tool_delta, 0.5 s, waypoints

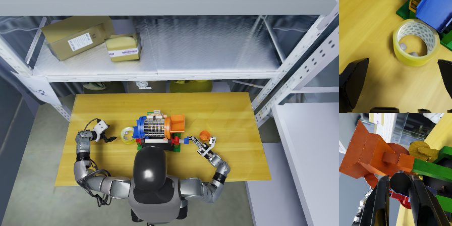R 143 962 349, -69 -11 71, 11 96 25, 18. L -302 992 394, 61 66 44, 59 0 -81, 80. Camera 1116, 2 89 46, 100 -2 0

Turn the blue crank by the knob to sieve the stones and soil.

R507504506500500500482 L500500500500500500500
